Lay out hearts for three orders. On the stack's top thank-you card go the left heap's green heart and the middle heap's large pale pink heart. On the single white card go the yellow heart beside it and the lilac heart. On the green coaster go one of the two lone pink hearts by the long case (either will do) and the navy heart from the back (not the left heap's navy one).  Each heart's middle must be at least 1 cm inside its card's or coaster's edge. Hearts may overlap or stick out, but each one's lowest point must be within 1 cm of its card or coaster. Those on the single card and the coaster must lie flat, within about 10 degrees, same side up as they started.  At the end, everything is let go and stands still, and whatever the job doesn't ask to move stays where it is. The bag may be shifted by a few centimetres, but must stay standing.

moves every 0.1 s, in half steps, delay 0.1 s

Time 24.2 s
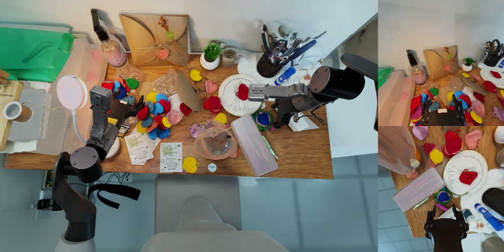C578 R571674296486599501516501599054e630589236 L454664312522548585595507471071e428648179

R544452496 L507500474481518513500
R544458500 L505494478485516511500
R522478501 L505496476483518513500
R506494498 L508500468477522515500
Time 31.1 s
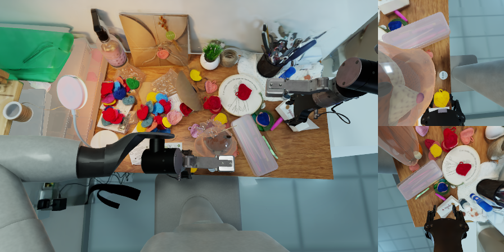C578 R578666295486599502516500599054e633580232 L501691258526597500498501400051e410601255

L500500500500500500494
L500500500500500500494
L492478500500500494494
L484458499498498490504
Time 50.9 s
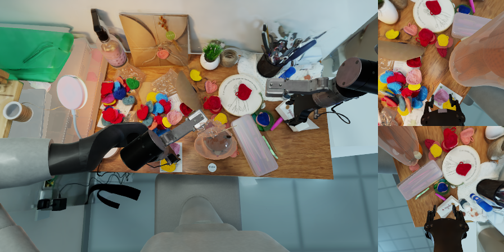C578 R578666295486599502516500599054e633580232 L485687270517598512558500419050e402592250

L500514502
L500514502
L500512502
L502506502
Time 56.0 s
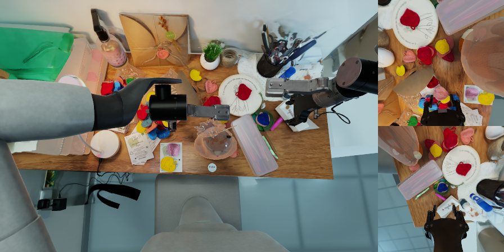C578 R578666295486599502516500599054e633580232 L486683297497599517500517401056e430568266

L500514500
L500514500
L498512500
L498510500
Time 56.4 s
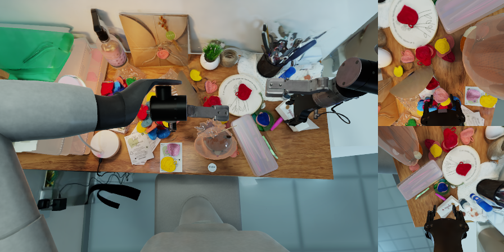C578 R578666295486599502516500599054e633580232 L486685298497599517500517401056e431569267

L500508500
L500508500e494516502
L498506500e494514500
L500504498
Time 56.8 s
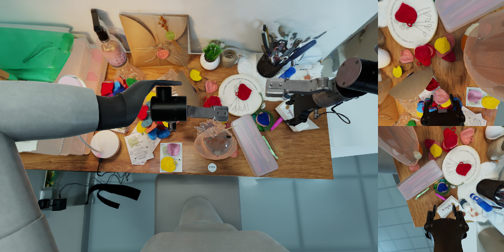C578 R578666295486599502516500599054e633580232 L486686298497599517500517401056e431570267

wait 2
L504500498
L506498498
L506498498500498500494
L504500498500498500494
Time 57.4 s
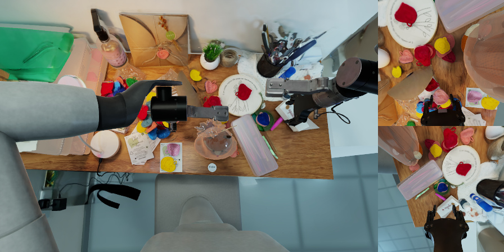C578 R578666295486599502516500599054e633580232 L487686298497599517501517401054e430571267

L502502498500500500488
L500500500500500500488
L500500500500500500488
L500500500500500500488
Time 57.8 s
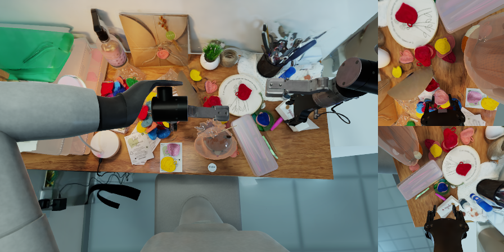C578 R578666295486599502516500599054e633580232 L487686298497599517501517401046e430571267

L500500500500500500494
L500500500500500500494
L500500500500500500494
L500500500500500500504
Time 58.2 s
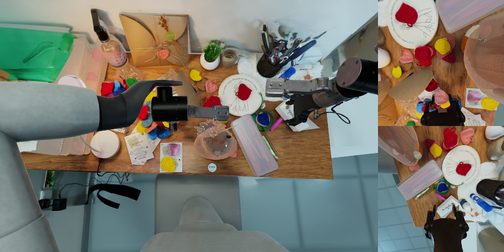C578 R578666295486599502516500599054e633580232 L487686298497599517501517401046e430571267

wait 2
L500470498
L498440496
L481444479496494494500
L462466458491488490500
L458482454491486490500
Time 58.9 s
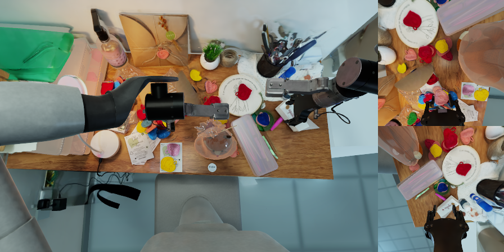C578 R578666295486599502516500599054e633580232 L484678294499599514504514401046e425566264

L458490454491486490500
L453498448489484489500
L449502443489482489500
L468500464492490492500
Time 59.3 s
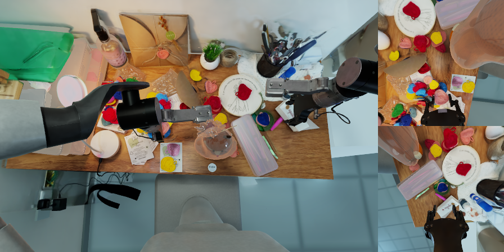C578 R578666295486599502516500599054e633580232 L474676283506600506517505402046e411566255

L470504464494490496500
L460510454496486496500e444526455
L449514439494484496500e433534441
L470510460494490496500
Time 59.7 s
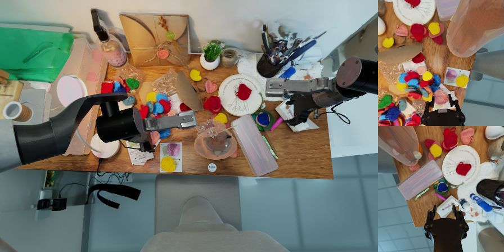C578 R578666295486599502516500599054e633580232 L468678277508600504523502403046e403568249

L476516467496492500500
L472524467498492504500
L470528460496490504500
L477522469498492502500e475530473
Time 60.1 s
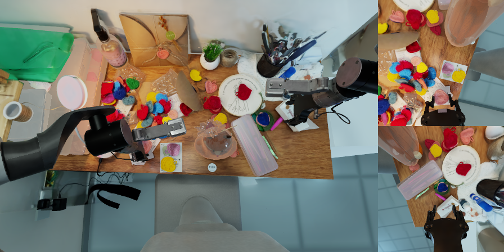C578 R578666295486599502516500599054e633580232 L462682270507600503530501405046e396573242

L483514475e479528477
L495516486
L498518494
L500518496
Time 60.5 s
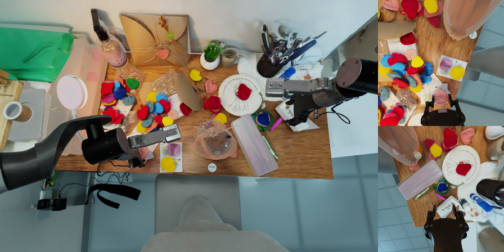C578 R578666295486599502516500599054e633580232 L459684267507600503532501405046e394576239

L498518496
L500518496
L498518498
L498516496e498518498
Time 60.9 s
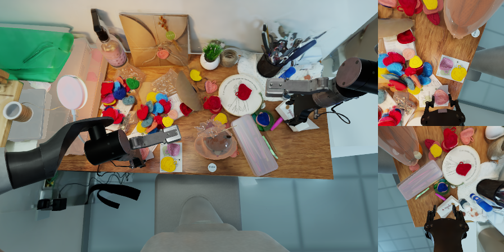C578 R578666295486599502516500599054e633580232 L459688267507600503532501405046e394578240

L498510496e496516496
L500502496
hold
hold
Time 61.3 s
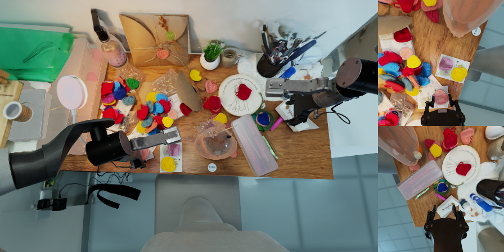C578 R578666295486599502516500599054e633580232 L459689266507600503532501405046e394580240

L500500500500498500514
L500500500500498500508
L500500500500500500505
hold
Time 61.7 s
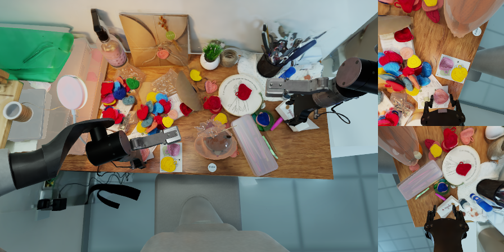C578 R578666295486599502516500599054e633580232 L459689266507600503532501405054e394580240

hold
hold
L500464504
L500426506
L503422526502508502500
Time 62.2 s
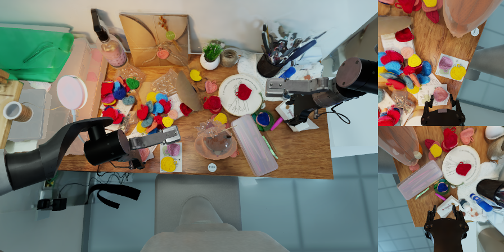C578 R578666295486599502516500599054e633580232 L459685266506600502532500405054e393578239

L500440540502516504500
L496464548502526508500
L492480548499532512500
L491488552499534514500
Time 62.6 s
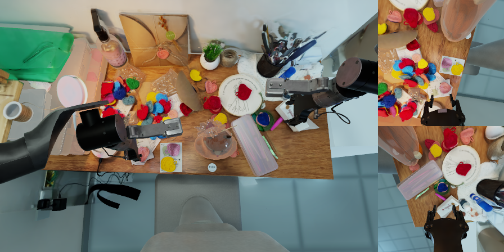C578 R578666295486599502516500599054e633580232 L459675272503600501519500402054e396570241

L491492556499536514500
L489494556499536514500e540482538
L489496556499536514500e534496534
L497498554497534512500
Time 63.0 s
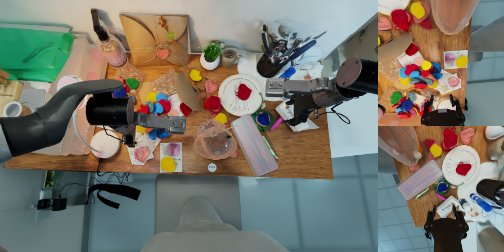C578 R578666295486599502516500599054e633580232 L456673284492600501490500400054e406562250

L497498554497534512500
L493500564499534514500e536506532
L492500574499534514500e531518530
L502502544498520506500
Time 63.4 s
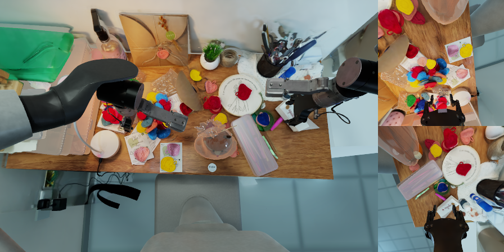C578 R578666295486599502516500599054e633580232 L455672295484599502469497405054e413561255

L502502546500520506500
L499504562498530510500
L496504548500520508500e519520519
L496504548500520508500e515526517
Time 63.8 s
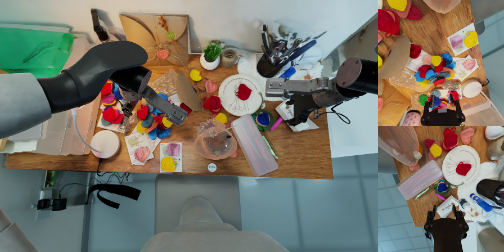C578 R578666295486599502516500599054e633580232 L455672306479598505453494412054e419563260

L499506558498528508500
L502504548498520508500
L500504542498518508500
L496506546498524508500
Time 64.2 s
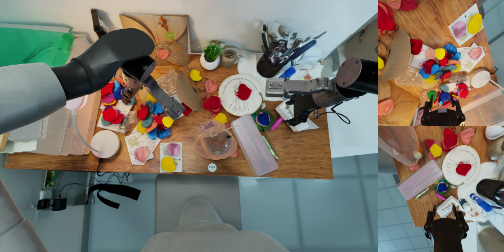C578 R578666295486599502516500599054e633580232 L454673317475597507439490421054e424567264

L496504548500522508500
L497504524500510506500e510518508
L495514514500506504500e502522506
L495522512
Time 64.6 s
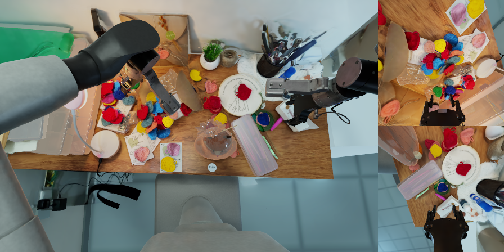C578 R578666295486599502516500599054e633580232 L453674323472595510432487428054e428569266

L491520514498504500500
L493516512498506502500
L494514510
L496514508
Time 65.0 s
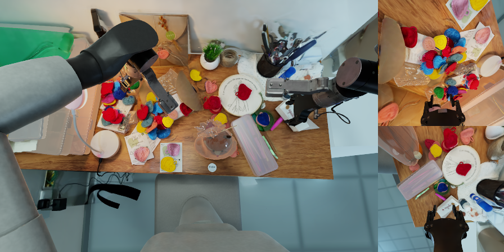C578 R578666295486599502516500599054e633580232 L452676326472595510430487430054e428572267

L496514508500504502500
L496514508
L496512506
L498508502e496514500
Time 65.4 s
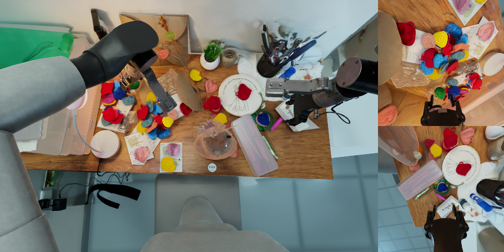C578 R578666295486599502516500599054e633580232 L451679328471595511429486431054e429574267

L500504500e494512500
L502502498
hold
hold
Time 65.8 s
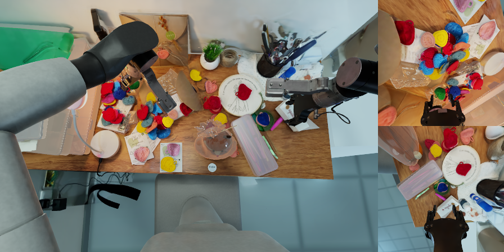C578 R578666295486599502516500599054e633580232 L451679328471595511429486431054e429575267

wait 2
L500506502500498500494
L498512506502496500494
L500512504
L502512504502498498500
L500514506502496498500
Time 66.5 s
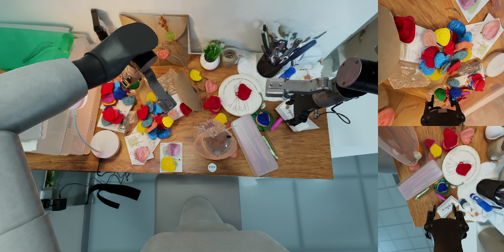C578 R578666295486599502516500599054e633580232 L451681328471595511430487430049e429576267

L498512506
L498512504
L500512504
L500512502
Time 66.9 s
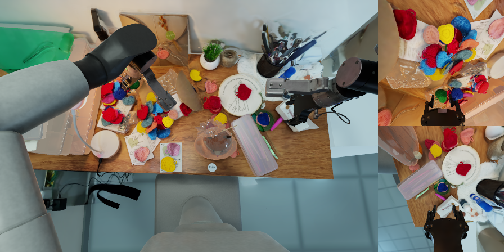C578 R578666295486599502516500599054e633580232 L450683330471595511432488428049e429578268

L498512502
L496512502
L496510502
L498508500
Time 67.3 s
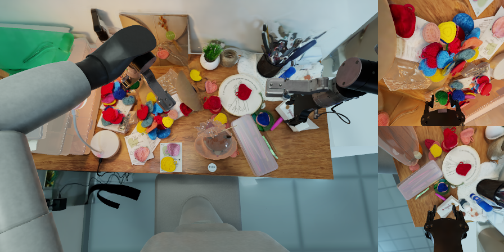C578 R578666295486599502516500599054e633580232 L449685330472595511432488428049e429580268

L498506500e494512498
L498506500e494512498
L500506500
L500502500
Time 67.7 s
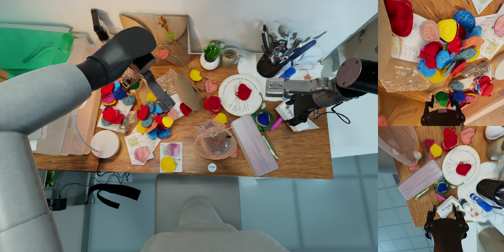C578 R578666295486599502516500599054e633580232 L449686330471595511431487428049e429581268

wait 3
L504500500
L504500500
L504500500500500500494
L504500500500500500494
L502500500500498500488
